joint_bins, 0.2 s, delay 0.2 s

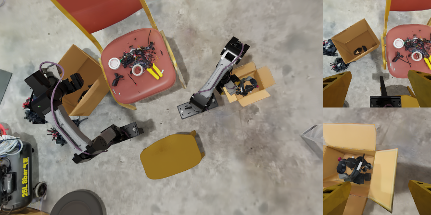R joints -55 165 60 4 35 117, 53 -473 189, -56 -20 -80, -22 97 -9, 94. L joints 13 77 99 -82 6 11, 280 273 773, 50 0 -87, 0 -100 0, 94. Camera -76 -195 1659, 11 12 -99, -34 -93 -16

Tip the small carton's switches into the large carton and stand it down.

118 147 147 129 128 127 255 128 128 128 128 128 128 255
